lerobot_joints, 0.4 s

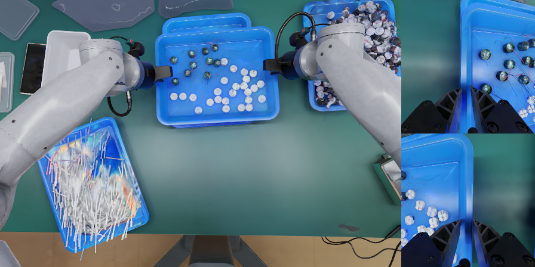R joints -17 -51 -2 -65 130 52 -29, 537 -168 88, 16 27 -95, 5 -96 -27, 15. L joints 9 -51 16 -74 -146 38 36, 514 139 88, 18 -25 -95, 6 -96 26, 11. Camera 301 0 851, 9 4 -100, 0 -100 -4
{"right_j1.pos": -17.3, "right_j2.pos": -51.4, "right_j3.pos": -2.0, "right_j4.pos": -64.8, "right_j5.pos": 129.6, "right_j6.pos": 52.3, "right_j7.pos": -29.0, "right_grip.pos": 18, "left_j1.pos": 8.6, "left_j2.pos": -51.3, "left_j3.pos": 16.0, "left_j4.pos": -73.7, "left_j5.pos": -146.2, "left_j6.pos": 38.0, "left_j7.pos": 36.2, "left_grip.pos": 14}

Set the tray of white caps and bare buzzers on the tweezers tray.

{"right_j1.pos": -13.4, "right_j2.pos": -56.6, "right_j3.pos": -8.7, "right_j4.pos": -57.4, "right_j5.pos": 130.1, "right_j6.pos": 52.3, "right_j7.pos": -23.2, "right_grip.pos": 0, "left_j1.pos": 9.0, "left_j2.pos": -53.9, "left_j3.pos": 15.9, "left_j4.pos": -67.3, "left_j5.pos": -144.9, "left_j6.pos": 41.1, "left_j7.pos": 33.5, "left_grip.pos": 0}
